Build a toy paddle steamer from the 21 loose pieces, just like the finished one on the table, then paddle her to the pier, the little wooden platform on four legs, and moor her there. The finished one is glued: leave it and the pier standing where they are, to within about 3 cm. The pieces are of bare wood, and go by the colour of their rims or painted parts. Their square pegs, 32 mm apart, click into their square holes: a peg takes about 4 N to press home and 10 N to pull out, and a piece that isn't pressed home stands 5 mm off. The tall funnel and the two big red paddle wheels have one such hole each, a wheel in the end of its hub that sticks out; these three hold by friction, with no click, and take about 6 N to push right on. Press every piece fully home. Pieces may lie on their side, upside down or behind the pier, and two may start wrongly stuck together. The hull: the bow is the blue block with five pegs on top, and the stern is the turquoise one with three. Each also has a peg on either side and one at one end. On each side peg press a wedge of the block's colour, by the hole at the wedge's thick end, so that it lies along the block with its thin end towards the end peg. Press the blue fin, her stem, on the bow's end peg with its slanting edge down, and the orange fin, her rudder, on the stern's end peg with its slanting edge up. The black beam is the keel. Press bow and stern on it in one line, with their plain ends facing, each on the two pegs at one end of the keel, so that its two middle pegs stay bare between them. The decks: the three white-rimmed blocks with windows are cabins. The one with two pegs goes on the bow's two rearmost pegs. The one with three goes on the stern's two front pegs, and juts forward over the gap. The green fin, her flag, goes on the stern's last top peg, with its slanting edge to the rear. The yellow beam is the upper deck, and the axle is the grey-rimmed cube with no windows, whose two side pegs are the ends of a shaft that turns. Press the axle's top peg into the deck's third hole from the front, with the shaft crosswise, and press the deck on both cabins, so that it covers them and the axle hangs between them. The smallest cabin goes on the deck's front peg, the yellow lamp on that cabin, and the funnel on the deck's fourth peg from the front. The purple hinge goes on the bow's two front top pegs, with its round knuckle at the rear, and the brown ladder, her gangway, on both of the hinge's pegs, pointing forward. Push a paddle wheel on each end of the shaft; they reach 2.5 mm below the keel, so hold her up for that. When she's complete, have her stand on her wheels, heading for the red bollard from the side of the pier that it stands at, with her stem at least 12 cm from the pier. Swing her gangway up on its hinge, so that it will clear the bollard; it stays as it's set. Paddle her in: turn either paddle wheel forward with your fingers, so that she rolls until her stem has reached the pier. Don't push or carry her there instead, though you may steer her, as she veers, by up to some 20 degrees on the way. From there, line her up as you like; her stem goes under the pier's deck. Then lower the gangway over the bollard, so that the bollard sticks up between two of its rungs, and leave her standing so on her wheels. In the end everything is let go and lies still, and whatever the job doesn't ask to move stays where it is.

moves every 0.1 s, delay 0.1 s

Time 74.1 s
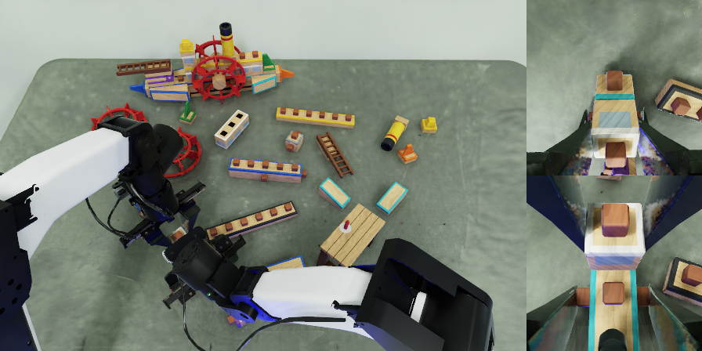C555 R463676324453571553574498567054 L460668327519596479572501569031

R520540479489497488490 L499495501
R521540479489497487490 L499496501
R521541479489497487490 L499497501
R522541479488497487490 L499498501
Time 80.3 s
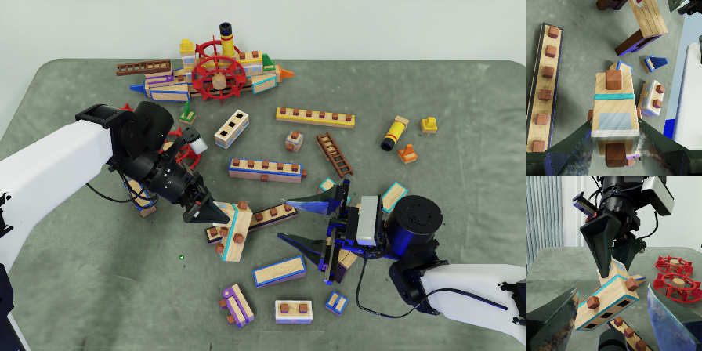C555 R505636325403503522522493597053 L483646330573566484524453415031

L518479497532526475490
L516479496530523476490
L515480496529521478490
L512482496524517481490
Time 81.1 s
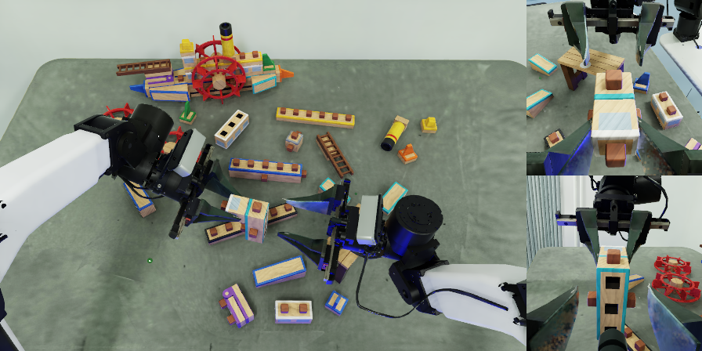C555 R505636325403503523523494597053 L489639328586548482477505403031

L504493499500501495490
L504494499500501496490
L503494499499501496490
L502495499499501497490
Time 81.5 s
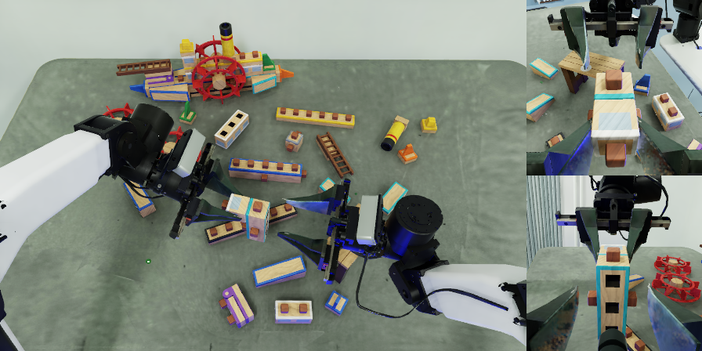C555 R505636325403503523523494597053 L490638328587546481476506403031

L501497499
hold
hold
hold
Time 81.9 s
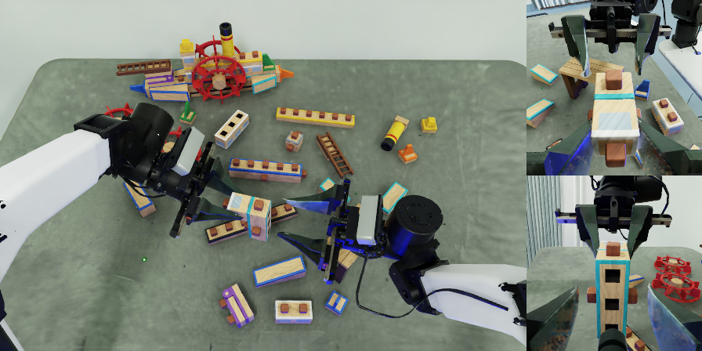C555 R505636325403503523523494597053 L490637328588544481476506403031

R491499502500501501500
R482497505
R476498507
R476500508
R481503506
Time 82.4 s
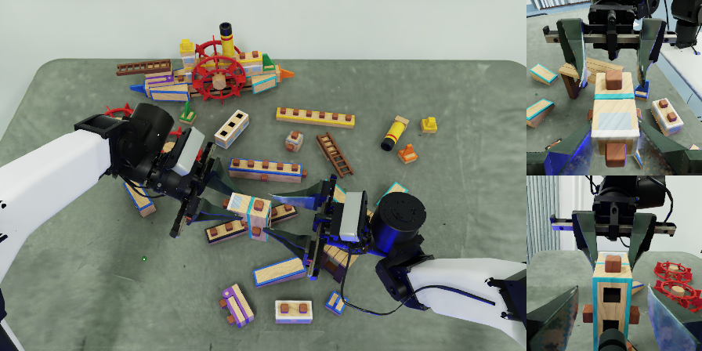C555 R497635327403502523523492597053 L490637328588544481476506403031

R487502505
R494502503499501500460
R498502502499500500460
R500502501499500500461
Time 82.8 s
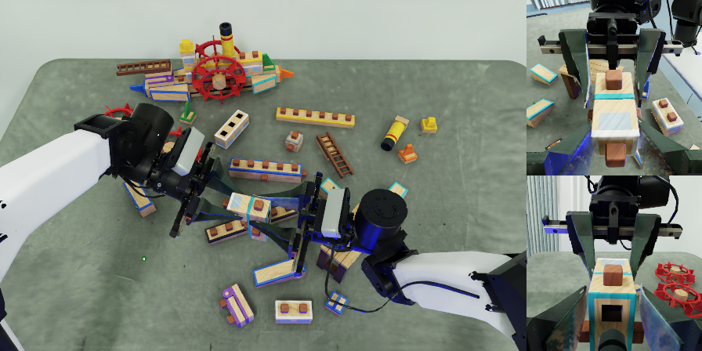C555 R493635328403502524523493597031 L490637328588544481476506403031

R500502500499500500469
R500502500499500500469
R500502500499500500470
hold
hold
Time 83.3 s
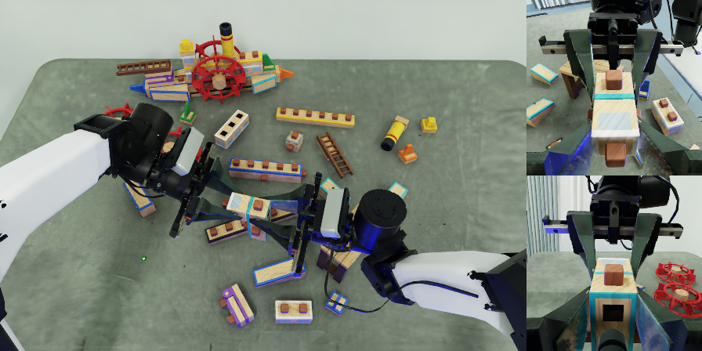C555 R493635328403502524523493597031 L490638328588544481476506403031

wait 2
R501501500 L499500501
R503501500 L497501502501499501490
R504501500 L496501503
R505500501 L494502504
R505500502 L493502505501498502490
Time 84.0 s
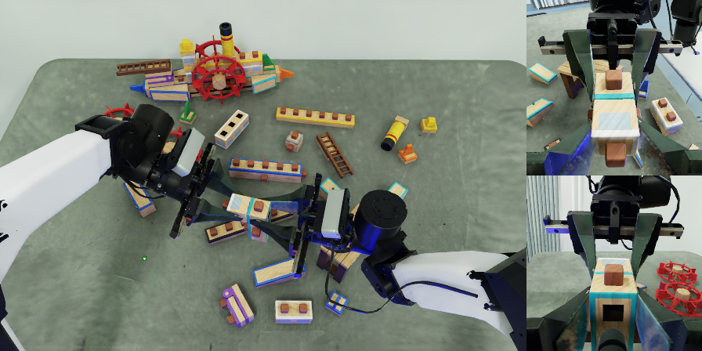C555 R494636327403502523522493597031 L490638328588544480476505403031

R506500502 L492502505501498502490
R506500502500502500490 L492503506501498503490
R507501503 L491503507501497503490
R507500504 L489504508501497503490
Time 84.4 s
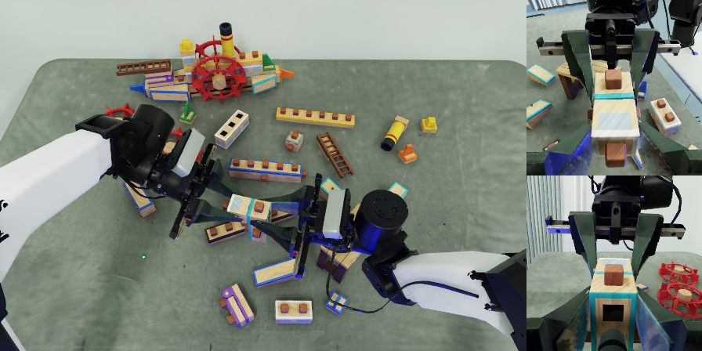C555 R494635327403502522522493597031 L490638327588544480475505403031

R508501504 L488505508501497504490
R508501504 L488505508501497504490
R507501504 L488505508501496504490
R507501504 L488505508501496504490
